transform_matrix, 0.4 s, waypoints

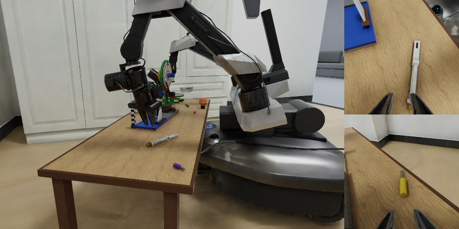R 479 -120 341, 42 56 -71, 80 -61 -1, 25. L 312 344 378, -11 -29 -95, -93 37 -1, 24. Camera 76 1048 600, 21 -95 -25, -98 -21 0
right matrix: 0.435 0.795 0.422 0.479 0.562 -0.606 0.562 -0.120 0.703 -0.007 -0.711 0.341; gripper: 0.025
left matrix: -0.352 -0.930 -0.106 0.312 -0.885 0.367 -0.285 0.344 0.305 -0.006 -0.952 0.378; gripper: 0.024

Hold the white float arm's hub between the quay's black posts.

right matrix: 0.436 0.793 0.425 0.479 0.560 -0.609 0.561 -0.118 0.704 -0.007 -0.710 0.340; gripper: 0.026
left matrix: -0.424 -0.897 -0.127 0.313 -0.866 0.442 -0.233 0.368 0.266 0.011 -0.964 0.374
